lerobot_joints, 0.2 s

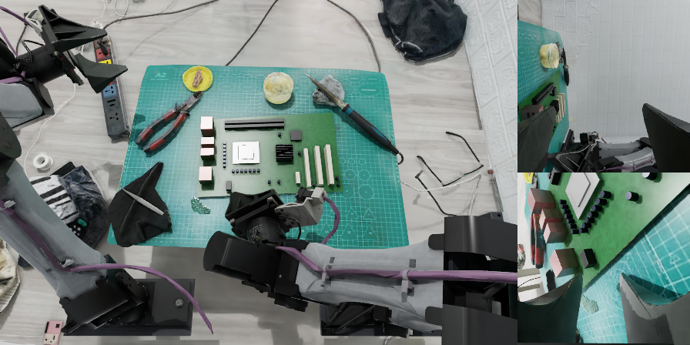R joints 77 88 26 4 54 115, 186 32 30, 86 11 -50, -38 -50 -77, 36. L joints 29 127 71 56 87 -91, 443 282 159, 53 -85 0, 2 1 100, 86. Camera 15 -1 622, 37 0 -93, 0 -100 0
{"right_j1.pos": 76.5, "right_j2.pos": 88.1, "right_j3.pos": 26.2, "right_j4.pos": 3.9, "right_j5.pos": 53.9, "right_j6.pos": 115.4, "right_grip.pos": 42, "left_j1.pos": 29.3, "left_j2.pos": 127.0, "left_j3.pos": 70.8, "left_j4.pos": 56.1, "left_j5.pos": 87.1, "left_j6.pos": -91.4, "left_grip.pos": 99}

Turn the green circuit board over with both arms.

{"right_j1.pos": 80.7, "right_j2.pos": 80.1, "right_j3.pos": 33.8, "right_j4.pos": -17.8, "right_j5.pos": 56.5, "right_j6.pos": 116.9, "right_grip.pos": 42, "left_j1.pos": 29.3, "left_j2.pos": 127.0, "left_j3.pos": 70.8, "left_j4.pos": 56.1, "left_j5.pos": 87.1, "left_j6.pos": -91.4, "left_grip.pos": 100}
